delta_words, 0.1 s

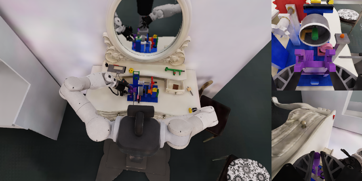R -10 1182 424, -73 42 54, -49 -87 2, 15. L -35 1164 608, 73 68 -6, -7 -1 -100, 45. Camera 1242, 1 88 47, 100 -1 0

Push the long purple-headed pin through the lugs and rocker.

R left 5 down 2 away 5 tipaway 0 close 15 L right 0 tipaway 0 close 45
